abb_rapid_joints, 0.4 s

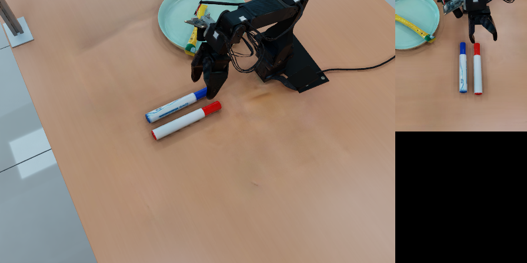R joints 85 -7 -2 72 -5, 148 22 106, 47 3 -88, 1 100 3, 33. Camera 306 280 539, -23 -39 -89, -87 50 0
MoveAbsJ [85.0,-7.3,-2.0,71.7,-5.4], vmax, fine, tool0;
g_MoveTo 33.4;

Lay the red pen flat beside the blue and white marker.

MoveAbsJ [85.5,-12.9,2.5,67.8,-5.4], vmax, fine, tool0;
g_MoveTo 34.2;
